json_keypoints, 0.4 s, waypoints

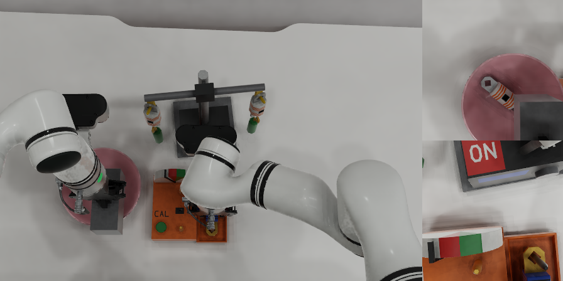R 290 -6 35, -1 0 -100, 2 -100 0, 32. L 290 176 153, 0 0 -100, 3 -100 0, 9. Camera 103 -10 1057, 31 1 -95, 3 -100 0
{"right": {"points": [291.0, -6.2, 155.4, 289.9, 20.0, 35.4, 290.9, -31.8, 35.3]}, "left": {"points": [290.4, 176.3, 272.6, 290.4, 161.9, 152.6, 289.5, 190.9, 152.7]}}

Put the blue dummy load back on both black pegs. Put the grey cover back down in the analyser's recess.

{"right": {"points": [295.0, -31.6, 202.5, 296.0, -5.6, 82.5, 296.8, -57.2, 82.5]}, "left": {"points": [289.9, 150.2, 286.6, 289.8, 140.2, 166.6, 289.3, 160.2, 166.6]}}
